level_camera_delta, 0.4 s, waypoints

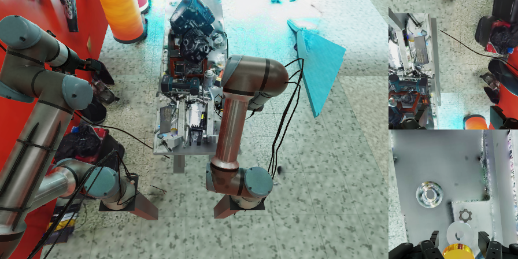R 226 1166 760, 0 100 0, -99 0 15, 60. L -403 587 561, 0 89 46, -100 1 -2, 87. Camera 1203, 2 88 47, 100 -2 0

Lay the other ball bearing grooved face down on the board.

R497503504500501500499
